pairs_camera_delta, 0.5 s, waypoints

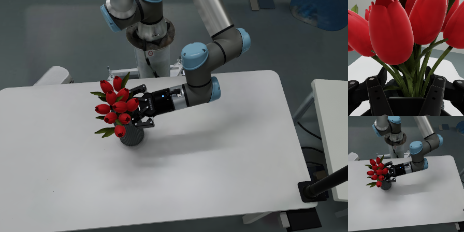R -169 -11 880, -97 25 4, -22 -91 34, 62. Camera 987, 1 -47 -88

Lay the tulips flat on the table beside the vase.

position x=-2 y=-8 z=-16 rotation rx=-0.3 ry=+0.0 rz=+0.0 grip=-39
